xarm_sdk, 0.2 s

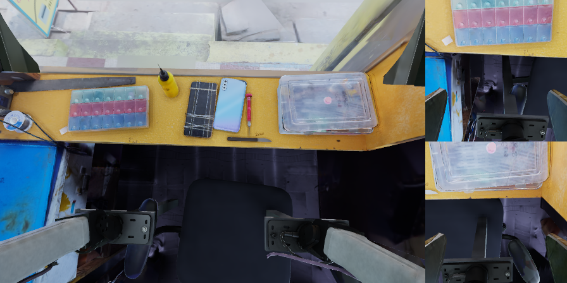R 273 -300 305, 47 -2 -88, -2 -100 2, 87. L 275 300 309, 48 3 -87, 4 -100 -1, 87. Camera 115 -21 570, 21 3 -98, 4 -100 -3
right.set_servo_cartesian([272.9, -300.3, 304.9, 179.0, -28.3, -0.4])
right.set_gripper_position(850)
left.set_servo_cartesian([275.2, 300.3, 309.1, -179.2, -29.0, 1.8])
left.set_gripper_position(850)

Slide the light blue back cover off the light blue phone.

right.set_servo_cartesian([272.2, -294.0, 302.5, 178.9, -29.6, -0.5])
right.set_gripper_position(802)
left.set_servo_cartesian([278.7, 293.1, 305.7, -179.3, -30.2, 0.0])
left.set_gripper_position(804)
